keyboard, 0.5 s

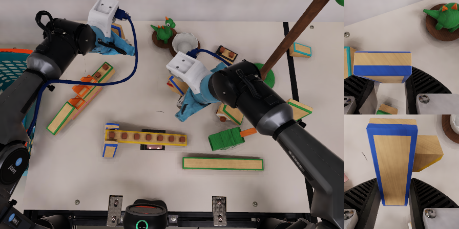R 43 594 228, -27 93 26, 63 -4 78, 31. L -159 610 391, 15 86 49, 94 3 -35, 31. Camera 690, 0 96 28, 100 0 0

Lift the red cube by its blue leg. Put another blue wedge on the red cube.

R> d8 r45 s43 i7 q13 j4 x31 L> d4 r32 s53 i3 e16 j2 x31
